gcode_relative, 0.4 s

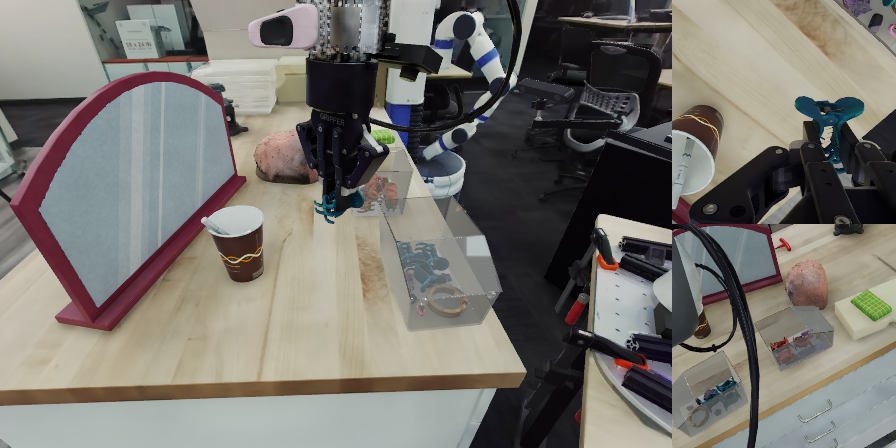R 486 324 179, 2 5 -100, -98 22 0, 19. Camera 271 629 393, 48 -67 -56, -82 -57 -1

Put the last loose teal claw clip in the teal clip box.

G91 G1 X-28.0 Y-41.8 Z16.6 A-1.2 B0.5 C17.7 S0.0
